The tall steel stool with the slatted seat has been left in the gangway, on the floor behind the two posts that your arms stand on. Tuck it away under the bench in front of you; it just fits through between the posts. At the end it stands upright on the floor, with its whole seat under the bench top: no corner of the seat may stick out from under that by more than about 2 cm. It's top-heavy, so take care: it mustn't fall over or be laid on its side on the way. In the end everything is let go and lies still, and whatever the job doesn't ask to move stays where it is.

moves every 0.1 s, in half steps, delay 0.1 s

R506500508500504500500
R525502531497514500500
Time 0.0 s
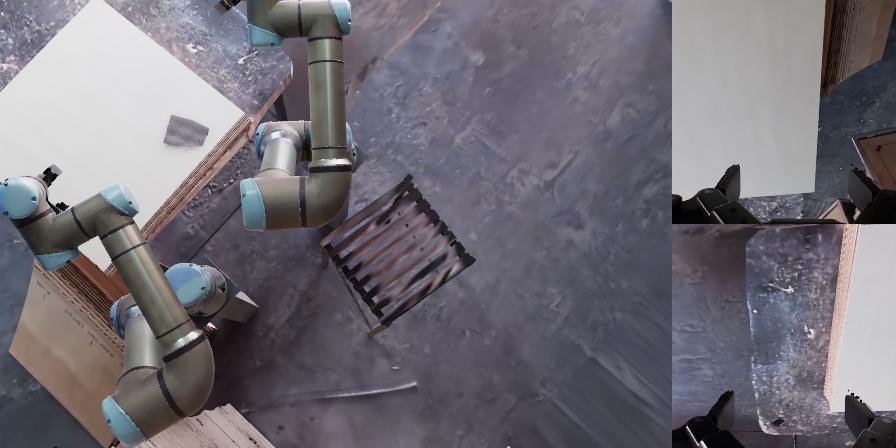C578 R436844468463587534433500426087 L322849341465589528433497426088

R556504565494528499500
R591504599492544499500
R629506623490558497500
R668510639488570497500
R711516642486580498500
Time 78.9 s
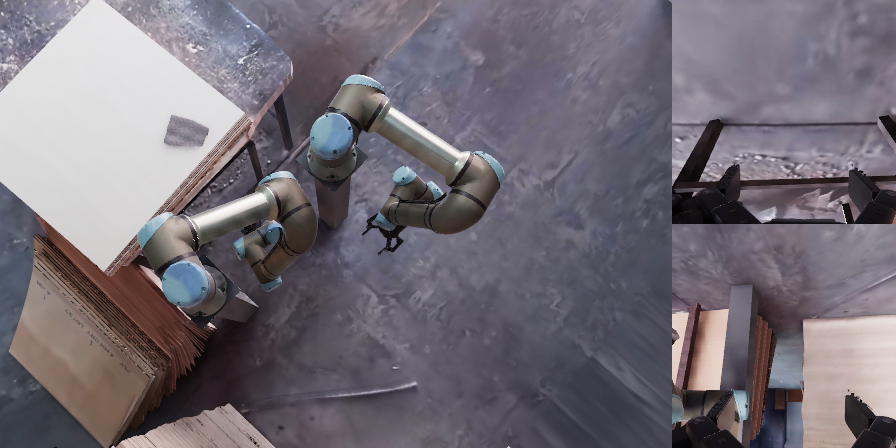C578 R531999342428539442563501422087 L414999381459583537433500426088

done
